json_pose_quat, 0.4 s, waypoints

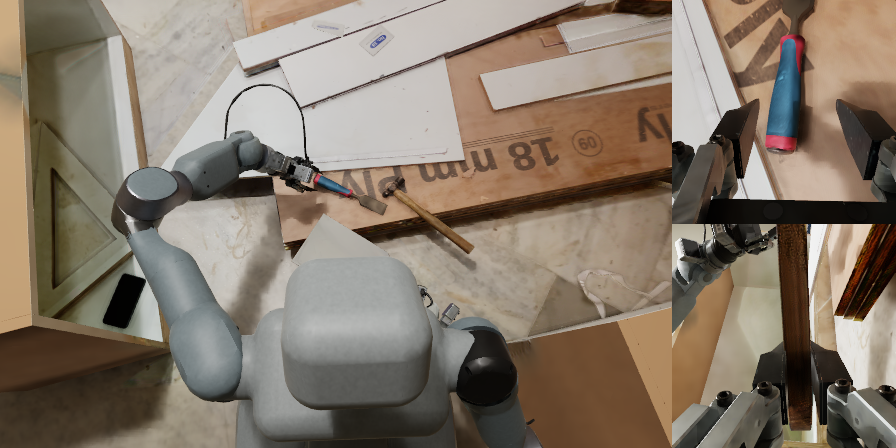R 229 -94 93, 65 76 0, 10 -8 -99, 14. L 546 60 110, 4 -62 -79, -89 34 -31, 51. Camera -16 22 1367, 32 -1 -95, -3 -100 0
{"right": {"position": [0.229, -0.094, 0.093], "rotation": [0.649, -0.676, 0.202, -0.284], "gripper": 0.014}, "left": {"position": [0.546, 0.060, 0.110], "rotation": [0.155, 0.495, -0.805, 0.288], "gripper": 0.051}}

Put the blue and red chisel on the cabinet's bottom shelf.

{"right": {"position": [0.231, -0.094, 0.073], "rotation": [0.655, -0.670, 0.229, -0.264], "gripper": 0.000}, "left": {"position": [0.556, 0.052, 0.088], "rotation": [0.153, 0.465, -0.818, 0.302], "gripper": 0.052}}
